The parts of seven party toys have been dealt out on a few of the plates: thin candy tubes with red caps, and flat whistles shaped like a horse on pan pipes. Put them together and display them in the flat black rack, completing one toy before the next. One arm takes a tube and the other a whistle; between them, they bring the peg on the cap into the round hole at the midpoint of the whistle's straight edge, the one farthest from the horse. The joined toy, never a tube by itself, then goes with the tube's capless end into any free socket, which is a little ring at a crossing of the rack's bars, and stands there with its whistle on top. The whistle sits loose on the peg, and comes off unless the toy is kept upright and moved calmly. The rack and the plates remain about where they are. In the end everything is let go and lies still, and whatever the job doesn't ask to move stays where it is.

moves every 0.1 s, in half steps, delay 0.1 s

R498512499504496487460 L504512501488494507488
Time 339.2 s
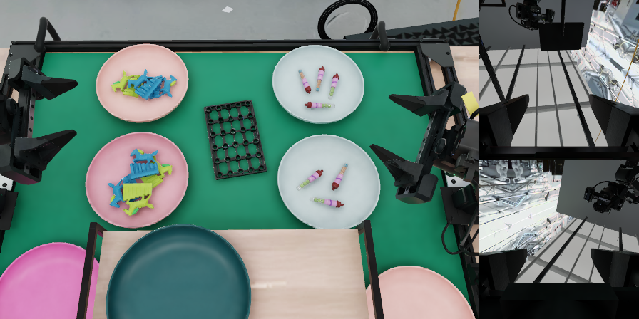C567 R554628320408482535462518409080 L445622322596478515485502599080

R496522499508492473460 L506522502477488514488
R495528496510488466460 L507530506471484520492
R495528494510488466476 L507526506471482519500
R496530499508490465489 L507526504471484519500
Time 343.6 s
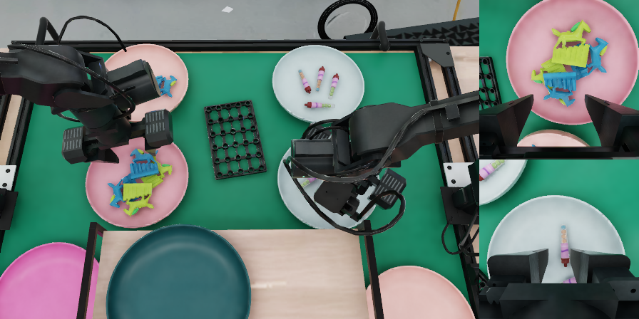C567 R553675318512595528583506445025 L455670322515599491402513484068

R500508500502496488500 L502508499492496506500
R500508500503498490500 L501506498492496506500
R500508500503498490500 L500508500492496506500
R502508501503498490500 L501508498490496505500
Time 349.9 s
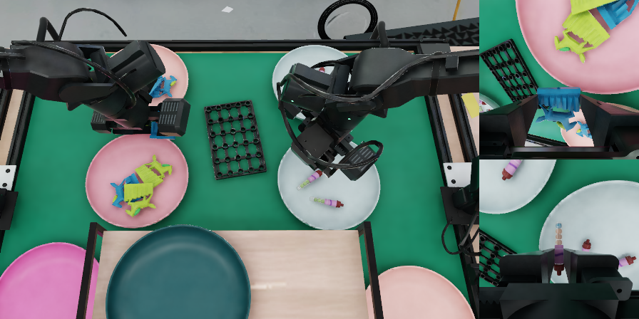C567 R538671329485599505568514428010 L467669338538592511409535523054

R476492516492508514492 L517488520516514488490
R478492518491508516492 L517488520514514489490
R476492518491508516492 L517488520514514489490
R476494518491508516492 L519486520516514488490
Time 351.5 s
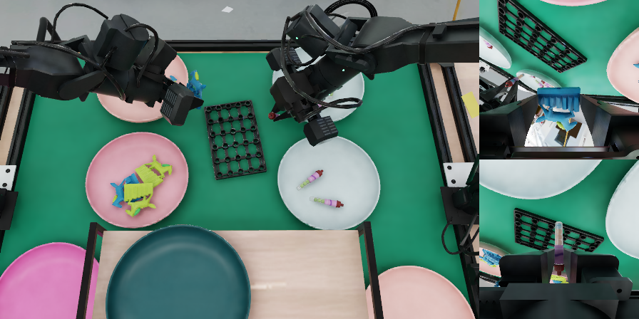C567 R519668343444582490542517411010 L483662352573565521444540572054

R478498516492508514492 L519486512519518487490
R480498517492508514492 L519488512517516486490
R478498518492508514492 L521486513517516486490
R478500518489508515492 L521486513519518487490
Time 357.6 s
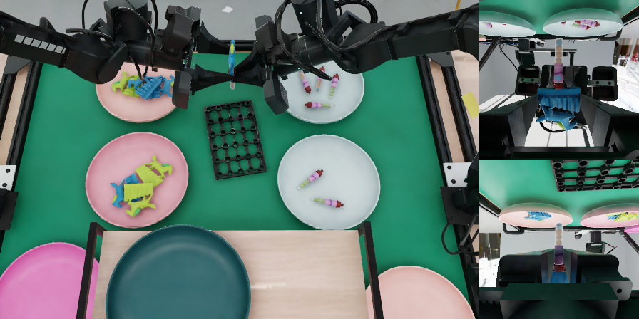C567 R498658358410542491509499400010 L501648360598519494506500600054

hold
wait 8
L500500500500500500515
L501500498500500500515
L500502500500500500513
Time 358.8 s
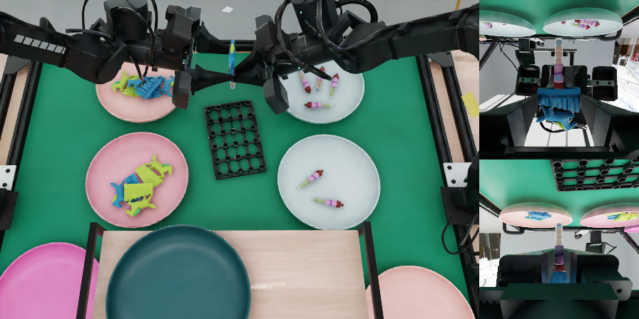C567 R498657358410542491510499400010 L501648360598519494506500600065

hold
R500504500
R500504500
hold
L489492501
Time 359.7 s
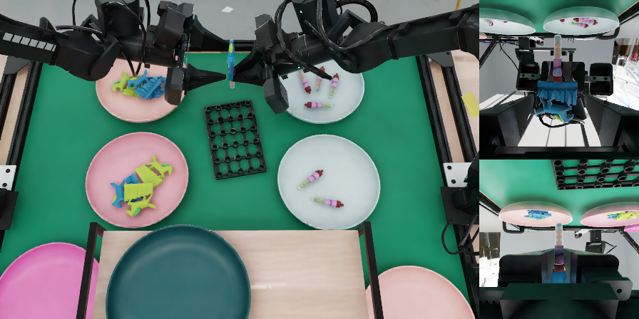C567 R498658358410542491510499400010 L497645361598519494506501600067

L475486501
L485492500
L496496499
hold
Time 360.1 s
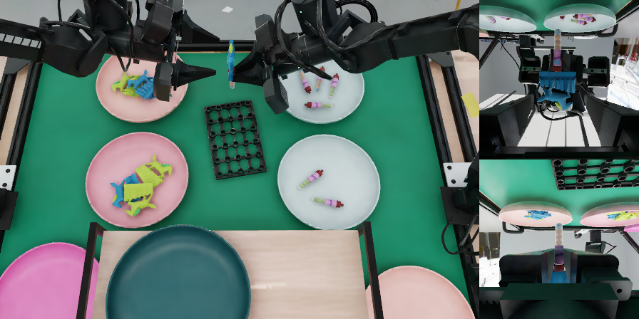C567 R498658358410542491510499400010 L494643361598519494506501600067

hold
L485500502
L455502503
L447504503
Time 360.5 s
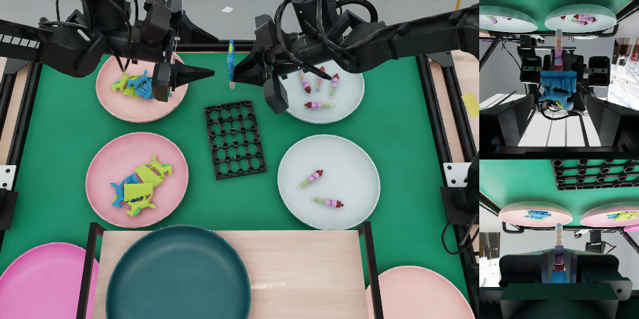C567 R498658358410542491510499400010 L490643361598519494506501600067

L471502500
L494500498
hold
hold
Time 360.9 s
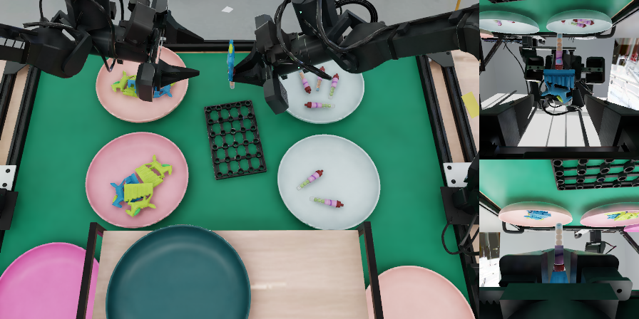C567 R498658358410542491510499400010 L486643361598519494506501600067

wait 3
R497506489500496500492
R494510479500494500492
R492512472500492500492
R491512474502490501492
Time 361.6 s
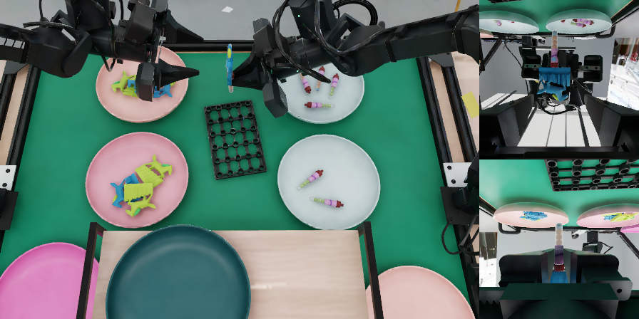C567 R497659355410542488513499401010 L486643361598519494506501600067

R493510475500492500492
R494508471500492500492
R495508469500494500492
R494506471499494502492
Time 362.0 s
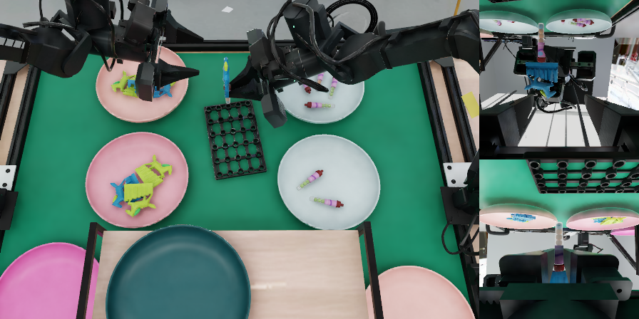C567 R496661349411542483519500402010 L486643361598519494506501600067

R494506473500494500492
R495506474
R496506472500496500492
R497508470500494500492
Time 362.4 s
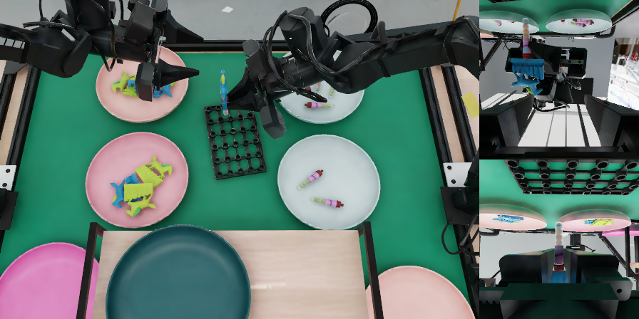C567 R495663344411542480522500402010 L486643361598519494506501600067

R496508472
R498506472500496500492
R497504470
R495504474500496500492
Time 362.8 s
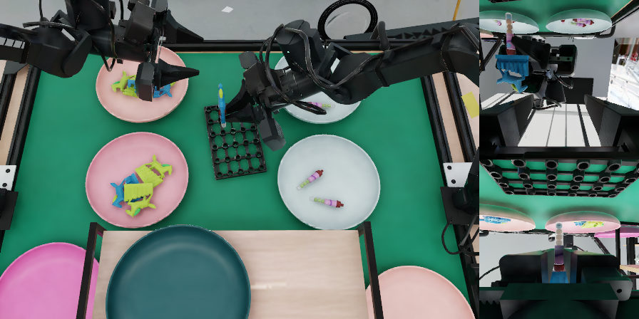C567 R494664338412542477525500403010 L486643361598519494506501600067

R497506474
R498508472500496500492
R496508472500496500492
R496506472500496500492
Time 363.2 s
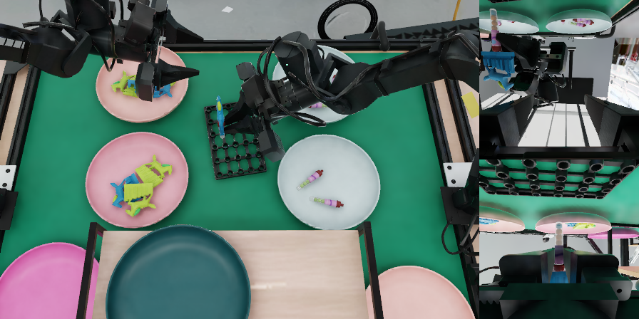C567 R493665332413542475528501404010 L486643361598519494506501600067

R498508472
R497508474500496500492
R497508476
R498508479500498500492
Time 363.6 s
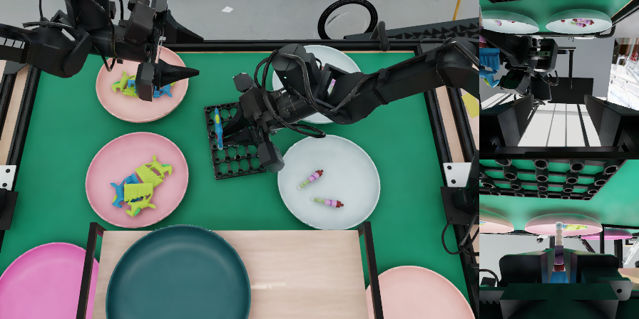C567 R493666327413542473530501405010 L486643361598519494506501600067

R499506481500498500492
R499504489
R499504489
R499508489498498499492
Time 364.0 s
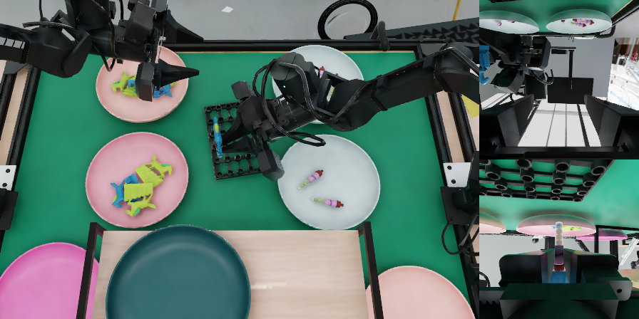C567 R492667324413542472531501405010 L486643361598519494506501600067

R500508487
R499508489
R499504489
R498506491500498500492
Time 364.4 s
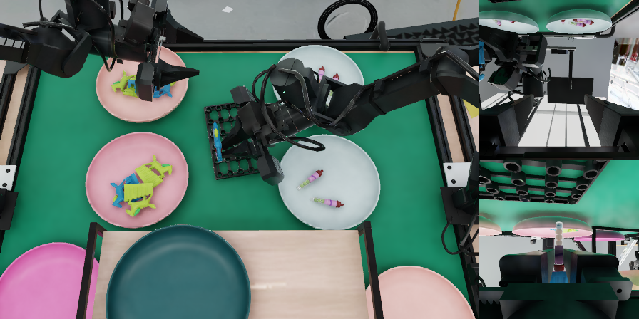C567 R492669322414542471532500405010 L486643361598519494506501600067

R498504491
R498504491
R498504491
R498504493
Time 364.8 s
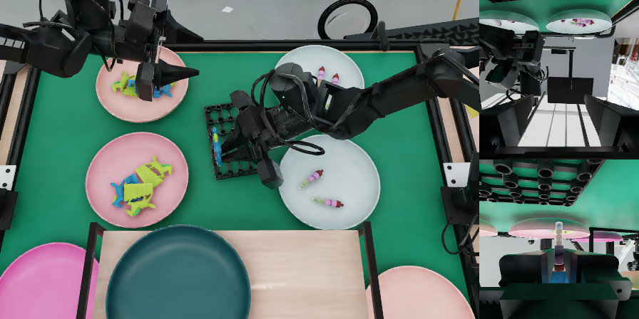C567 R492670320414542470533501406010 L486643361598519494506501600067

R500504494
R501504496500498500492
R501508496
R498506493
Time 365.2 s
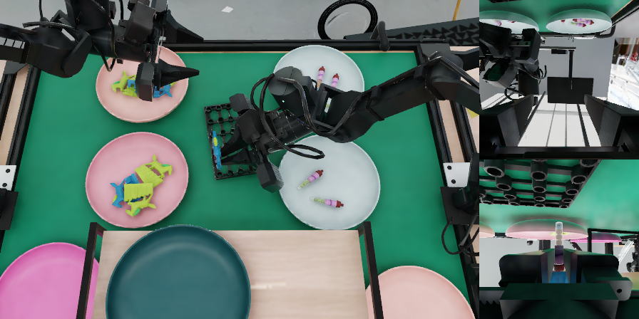C567 R492671319414542470533500406010 L486643361598519494506501600067

R500508494
R500508494
R499506496
hold
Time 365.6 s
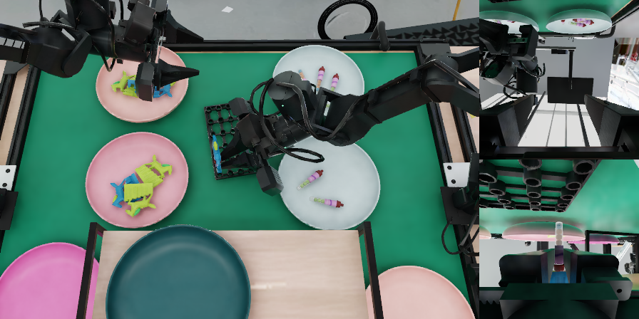C567 R492672318414542470534501406010 L486643361598519494506501600067

hold
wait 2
R500506500
R501510502
R502516501
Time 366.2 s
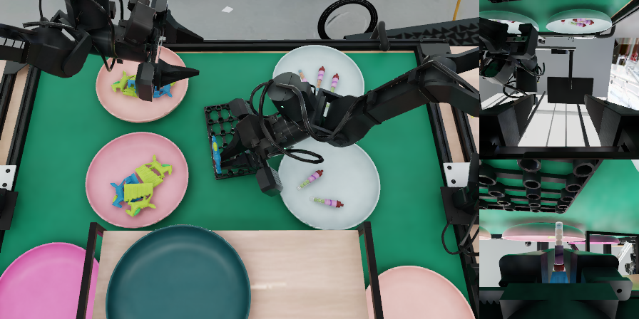C567 R492673318414542470534501406010 L486643361598519494506501600067

R502514501498498499492
R500508500
R499506502
R499506502
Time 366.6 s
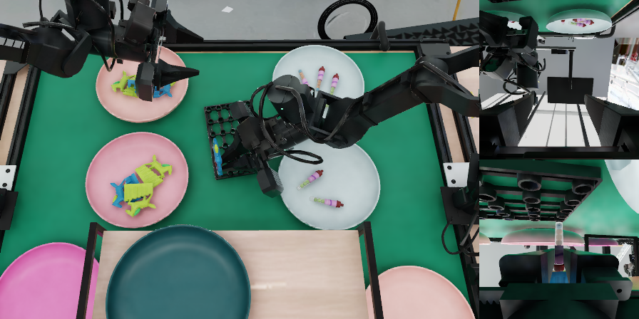C567 R492675318415542469534500406010 L486643361598519494506501600067

R498504499
R497502497
R497500495
R500500494
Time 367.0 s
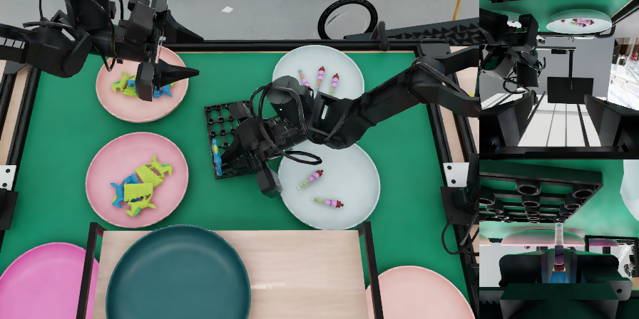C567 R492676318415542468535500406010 L486643361598519494506501600067

R504502495
R507500498
R505500504
R502500507
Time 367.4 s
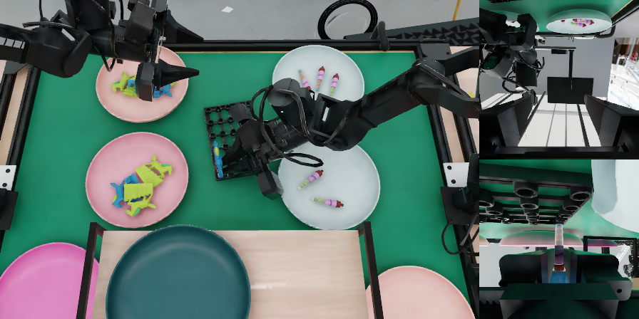C567 R493676317415542468535499406010 L486643361598519494506501600067

R498500506
R495500503
R494502500
R497502495
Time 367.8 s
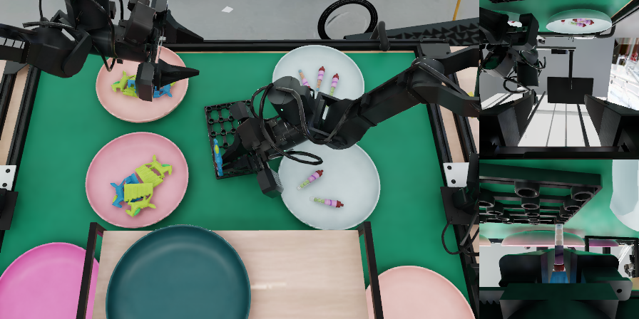C567 R492676318415542468534499406010 L486643361598519494506501600067

R499506496
R501508498
R501504498
hold
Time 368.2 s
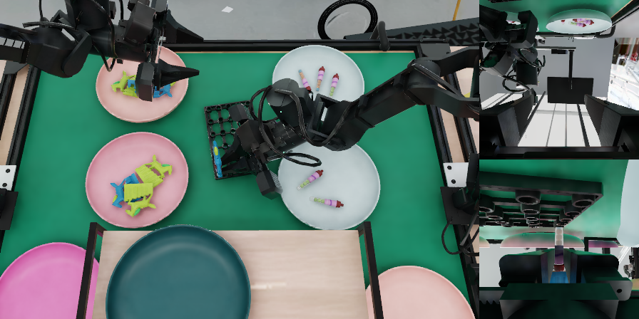C567 R492677318415541468535499406010 L486643361598519494506501600067

hold
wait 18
R500500500500500500516
R500502500501500498516
R500500500500500500513
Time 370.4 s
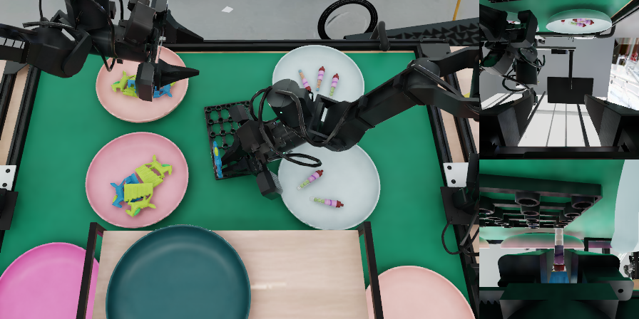C567 R492677318415542468535499406023 L486643361598519494506501600067

hold
hold
hold
hold
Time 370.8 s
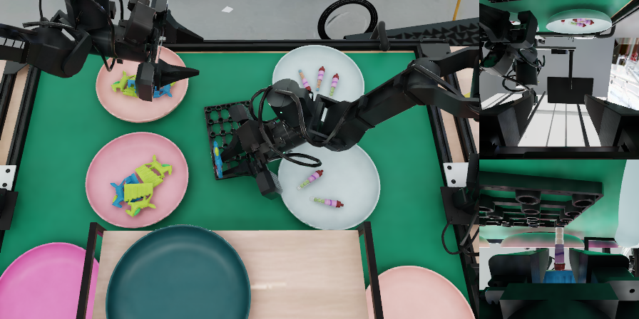C567 R492677318415542468535500406024 L486643361598519494506501600067

R508496502
R515492507
R519490508
R517490505
R515490505
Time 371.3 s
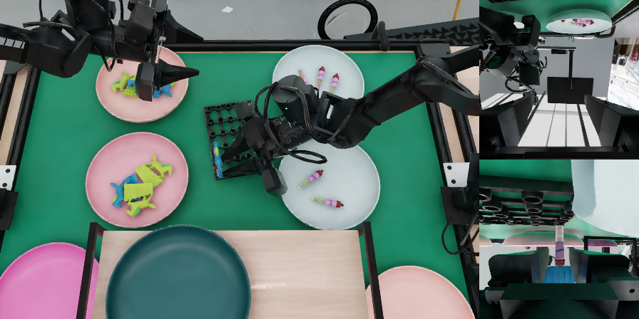C567 R495675319415541468534499406024 L486643361598519494506501600067

R513494504
R517488507
R520484508
R522484509
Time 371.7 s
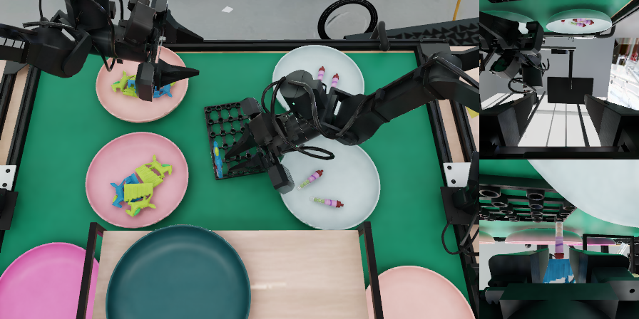C567 R498673320415541468534499406024 L486643361598519494506501600067

R523486507
R515488505
R510494503
R504498501
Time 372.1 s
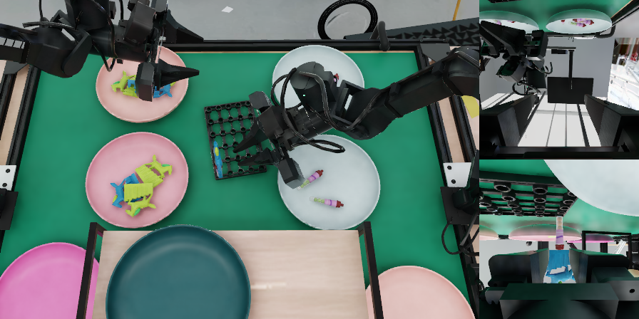C567 R501671321415541468534499406024 L486643361598519494506501600067

hold
hold
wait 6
R506500508503502490500 L494508492507508511500
R514502515503504482500 L486516485515516519500
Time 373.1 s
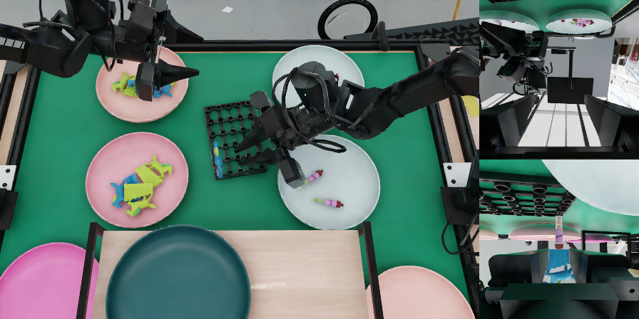C567 R502670321415543468534499406024 L486643361598521493507500600067

R515500519504506480500 L483518480519520520500
R515502519503506482500 L483516480519520520500
R515500519503504482500 L483514480519520520500
R515500519504504480500 L481514480519520520500
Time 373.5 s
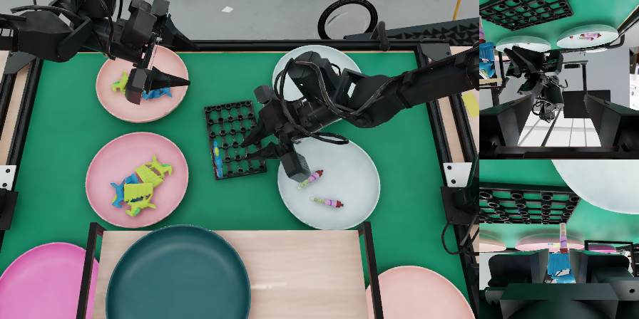C567 R506671325421555472531496405024 L482647357591537483523489597067

R516500517504504480500 L484514478517520520500
R516500517504504480500 L484514478517520520500
R517500520504504480500 L484516478517520520500
R517500520504506480500 L482516478517520520500
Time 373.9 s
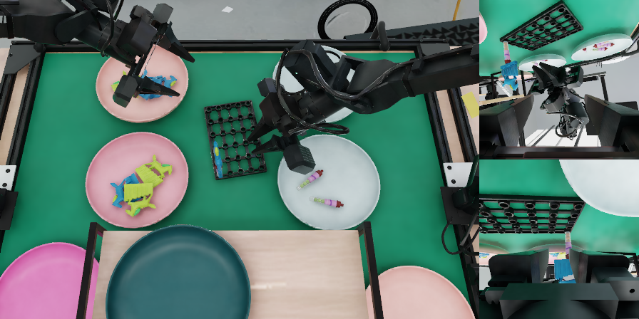C567 R509671328429566475528495404024 L479649352583551475538482591067

R517498520503506482500 L484512478517518520500
R516500517501504482500 L484514478515518519500
R516500517502504480500 L484514478516518517500
R517500520504504480500 L486514477516518517500
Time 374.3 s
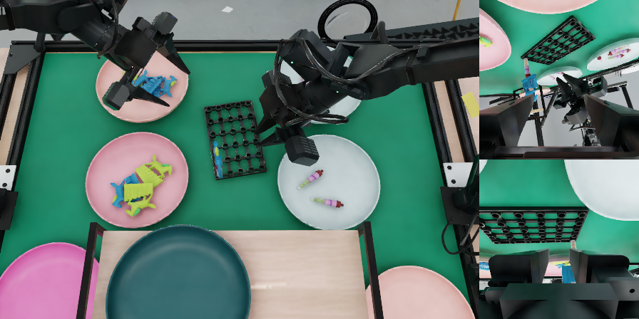C567 R513671332438575479525493403024 L475652348571564471552479582067

R517500520504506480500 L486514477516516517500
R517500520504504480500 L486512477514516517500
R517500520504504480500 L484512478514516517500
R518500518502504480500 L486512477514516515500
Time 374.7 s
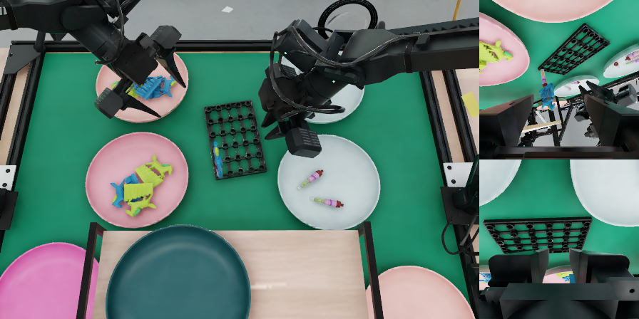C567 R516671335449584482521492403024 L472655343560574470564478573067

R518500518502506480500 L486512477514516515500
R516498517503506482500 L486510477512516514500
R518500518503504482500 L486510477512514514500
R517502520504504480500 L489512476512514514500
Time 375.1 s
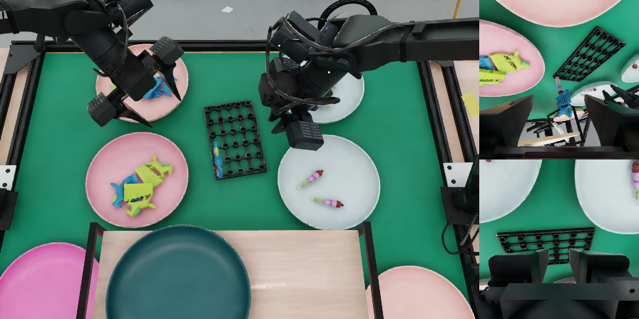C567 R520671339460590485517491402024 L469657338549582471574478563067

R517500520504504480500 L489512476512514514500
R518500518504504480500 L488510478512514514500
R518500518504504480500 L488510478513514512500
R518502518502504480500 L488510478513514512500
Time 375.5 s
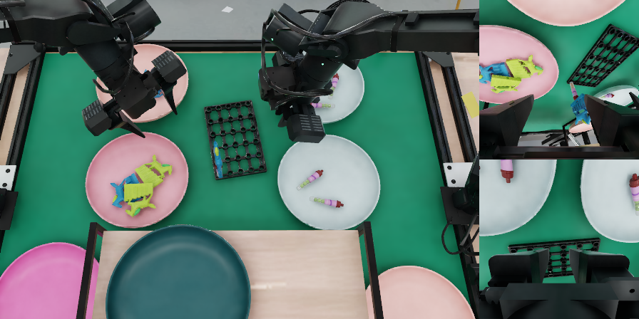C567 R524671342472595488513491401024 L467659333538589474582481554067

R518502518502506480500 L487510475512514514500
R517500520504506480500 L487512475511512514500
R518500518504506480500 L489512476511512514500
R518502518504504480500 L489512476511512512500
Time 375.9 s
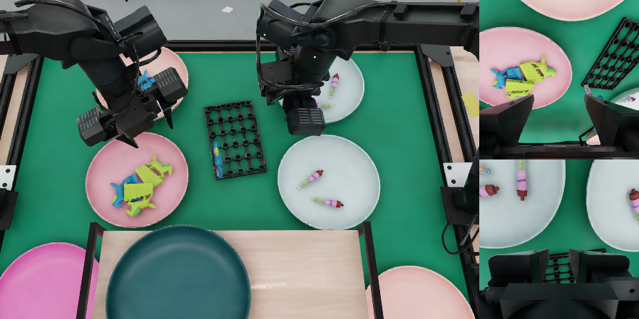C567 R527671346485598491509492401024 L464661328527594478588485545067

R518502518504504480500 L489510476511514512500
R519502520502506480500 L489512476511514514500
R518500518501506482500 L488510478511512514500
R518502518503504482500 L488512478511512512500
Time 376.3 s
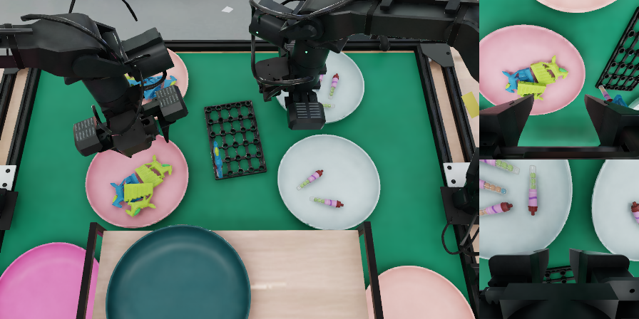C567 R531671349499600492505492400024 L462663323517597483593490535067

R518504516504504480500 L488512478511512512500
R518504518504504480500 L490512476509512511500
R516502515503504482500 L490510476509510511500
R512502510502502488500 L494508486507506506500
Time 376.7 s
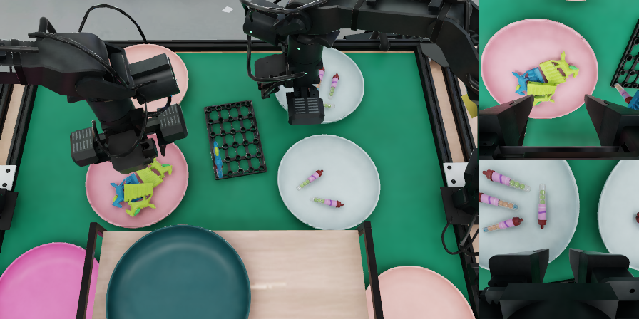C567 R534672352511599495502494400024 L460665319508599489596495526067

R510502509501504490500 L493508488507506506500
R510504509502504488500 L493508488506506508500
R512504510502504486500 L494510486506508508500
R512504510502502488500 L496508486506506508500
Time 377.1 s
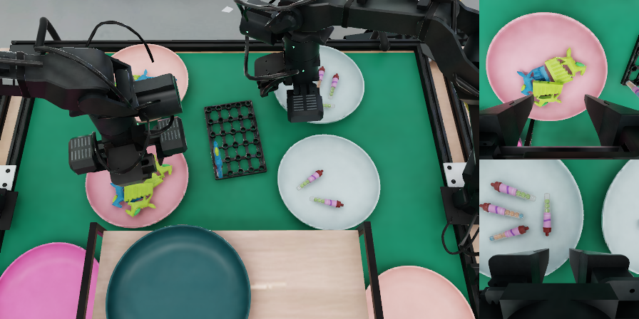C567 R536672354519598495500495400024 L458667316503600493598499522067

R512504510503502490500 L496508486507506506500
R508502509503502490500 L495508488505506506500
R508502509503502490500 L495508490505506506500
R505502506500502494500 L497504495503504503500
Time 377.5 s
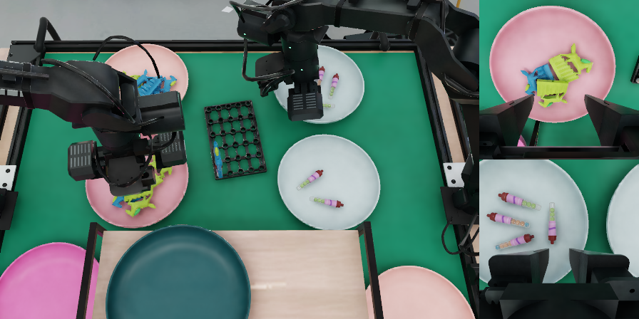C567 R538673356525597496498496400024 L458668314499600496598502518067

R505504504499502496500 L497504495503504503500
R505504504502502494500 L497506495503504503500
R505506504502502494500 L498506493503504503500
R505506504502502494500 L498508493503504505500
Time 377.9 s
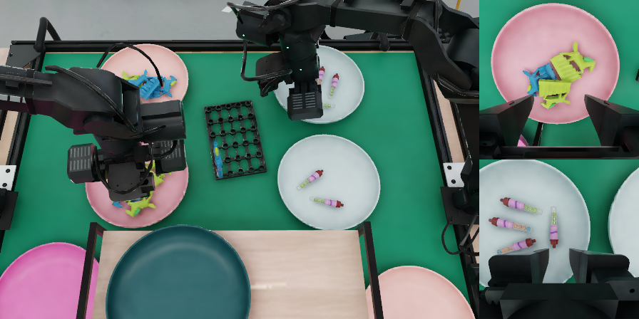C567 R539673357529596496497497400024 L457669313497600499599504515067

R505506504500502494500 L497508495503504505500
R505504506500502494500 L497506495505504504500
R505504506502500492500 L498506493505502504500
R505504506502502494500 L498506493505502506500
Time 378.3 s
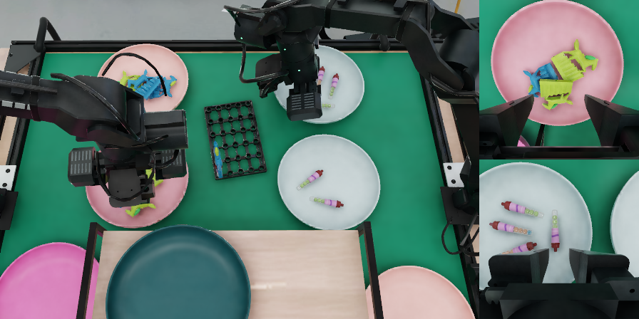C567 R540674357533594496496497400024 L457671311494600502599506512067

R505504504502502494500 L498506493503504505500
R504504501 L499504496
R502506501501502496500 L497506497501504502500
R503506503502502494500 L497506497503504503500
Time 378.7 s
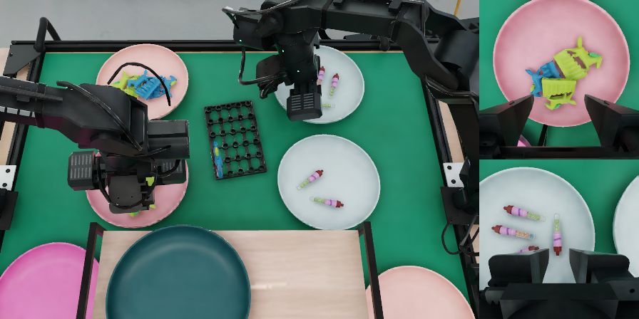C567 R541675358536593497495498400024 L456672310491600503599508511067

R501504502 L501504498
hold
hold
hold
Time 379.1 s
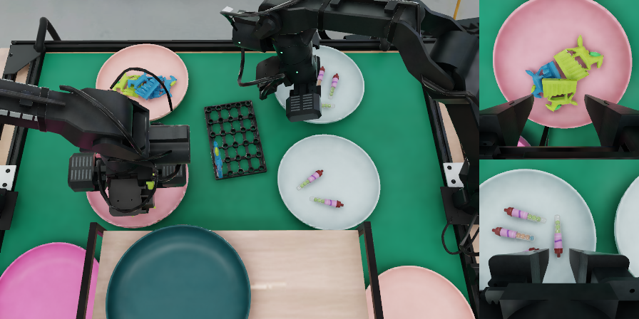C567 R542675358537593497495499400024 L456672310490599504599509509067

hold
R502508501 L498508499
R506514500 L500514500
R507514498 L500516500
R508512500 L498514499
R506510500499500498500 L498512499
